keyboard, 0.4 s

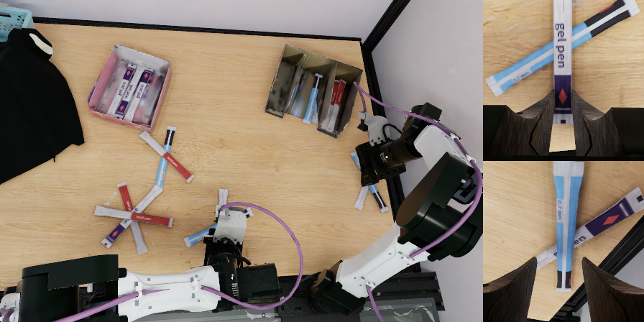R 469 822 311, -9 99 14, 92 3 39, 49. L 76 834 124, 4 72 69, 100 0 -5, 17. Camera 853, 14 92 38, 99 -15 0

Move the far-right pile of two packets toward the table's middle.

R> f7 x1 L> a25 r43 w35 e1 x15
